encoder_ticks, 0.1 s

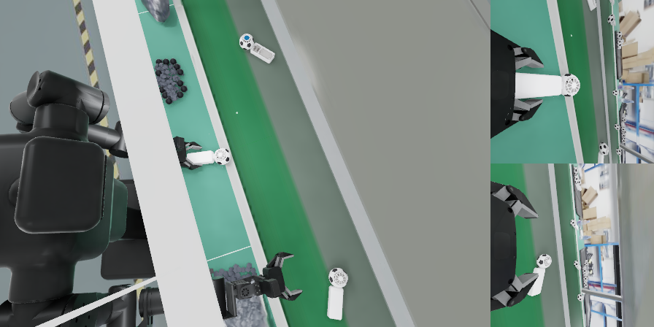R joints 0 -7 3 -88 -8 12 7, 564 -218 140, 95 16 -28, 16 -99 -5, 107. L joints 53 11 -5 -115 9 7 11, 216 234 30, 79 1 -61, 1 -100 0, 69. Camera 387 -102 1158, 1 26 -97, 100 -5 0
2050,1964,2083,1046,1953,2189,2128,107,2652,2176,1989,739,2149,2127,2168,69

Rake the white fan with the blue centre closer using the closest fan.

2050,1964,2083,1046,1953,2189,2128,107,2618,2164,1952,1034,2106,1699,2162,66
